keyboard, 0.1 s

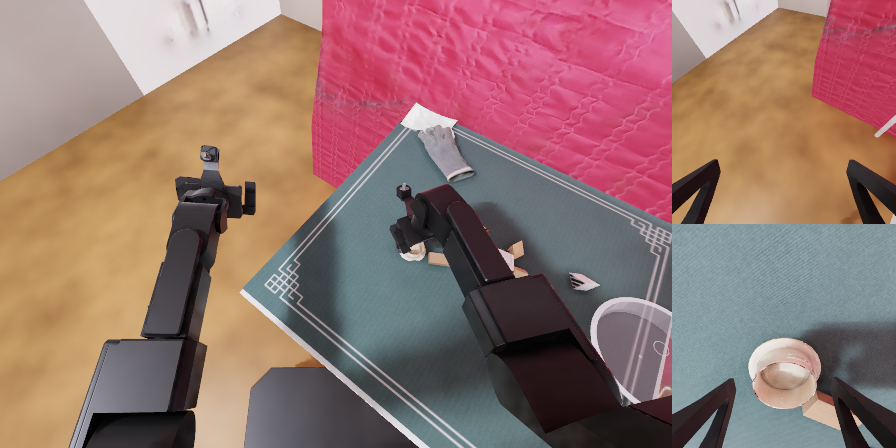R 188 635 313, -1 100 0, 93 1 38, 76. L -237 519 393, -9 54 84, 99 14 1, 99. Base. Camera 667, 0 87 50, 100 -1 0

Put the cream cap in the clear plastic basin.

R> f4 s1
